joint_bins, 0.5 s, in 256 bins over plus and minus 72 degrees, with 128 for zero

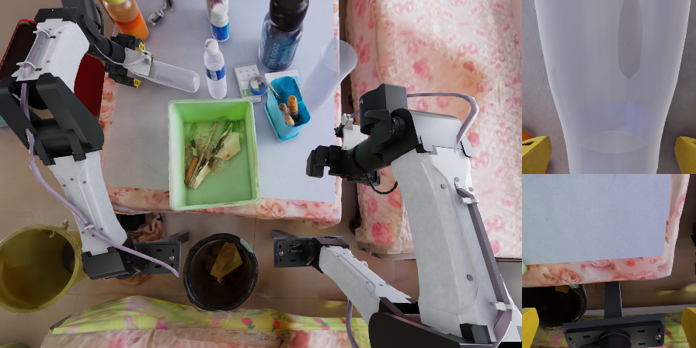R joints -5 77 67 -81 1 3, 208 -254 668, -2 -1 -100, -14 -99 1, 94. L joints 11 156 137 -54 18 115, 581 291 499, 33 -25 -91, -89 24 -39, 82. Camera 117 -16 1140, 18 -12 -98, -1 -99 12

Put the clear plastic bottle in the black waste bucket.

128 128 128 128 128 128 255 128 128 128 128 128 128 221
